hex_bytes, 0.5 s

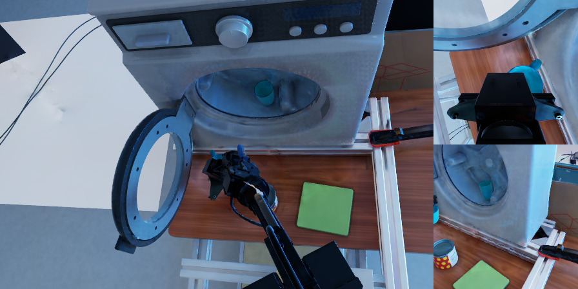R -167 696 232, -47 85 25, 42 -4 91, 9. Camera 824, -21 90 39, 97 23 0

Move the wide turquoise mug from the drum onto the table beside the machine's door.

7506A59F68A27B253DFFF
